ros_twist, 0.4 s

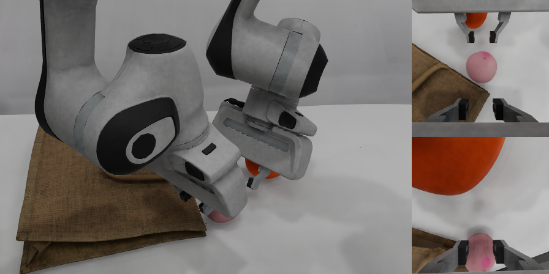R 377 -74 59, -35 35 -87, -73 -69 2, 33. L 295 16 78, 14 -15 -98, -72 -69 0, 34. Camera -233 24 516, 85 -4 -52, -5 -100 0

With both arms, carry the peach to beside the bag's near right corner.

right_twist: {linear: {x: -0.006, y: 0.006, z: -0.026}, angular: {x: 0.00, y: 0.00, z: 0.00}}
right_gripper: {position: 0.033}
left_twist: {linear: {x: 0.007, y: -0.006, z: -0.021}, angular: {x: 0.00, y: 0.00, z: 0.00}}
left_gripper: {position: 0.034}
